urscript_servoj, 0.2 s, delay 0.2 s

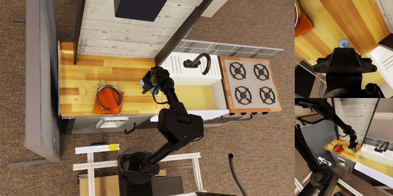R joints -13 12 30 -5 40 -62, 301 -82 46, 12 -8 -99, 78 -61 15, 20. Camera 2 247 850, 27 -36 -89, -11 -93 34
servoj([-0.2296, 0.2055, 0.5242, -0.0910, 0.7012, -1.0760])
rq_move(153)

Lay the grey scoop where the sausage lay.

servoj([-0.2468, 0.2006, 0.5228, -0.1133, 0.7128, -1.0746])
rq_move(255)
